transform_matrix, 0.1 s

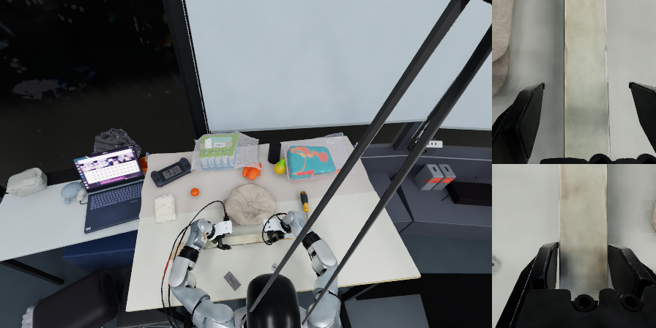R 338 -27 59, -7 54 -84, 99 12 -1, 37. L 320 140 75, 5 -59 -80, -99 -11 1, 65. Camera -58 54 1034, 63 1 -77, 0 -100 -2
right matrix: -0.094 0.993 -0.074 0.338 0.834 0.120 0.539 -0.027 0.544 -0.011 -0.839 0.059; gripper: 0.037
left matrix: 0.098 -0.994 0.054 0.320 -0.799 -0.111 -0.591 0.140 0.594 0.015 -0.805 0.075; gripper: 0.065

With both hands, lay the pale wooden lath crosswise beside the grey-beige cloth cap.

right gripper: 0.022
left matrix: 0.098 -0.994 0.054 0.319 -0.803 -0.111 -0.585 0.141 0.587 0.014 -0.809 0.064; gripper: 0.064
